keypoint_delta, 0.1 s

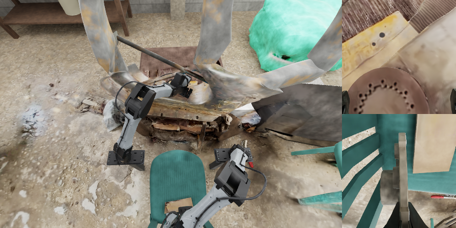R 83 851 -125, 24 97 -3, -9 5 99, 5. L 92 823 627, 45 71 55, 79 -3 -61, 98. Camera 1362, -1 89 46, 100 1 0

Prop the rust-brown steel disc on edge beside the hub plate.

R502506502504499507505498496 L493516508497506498486505498
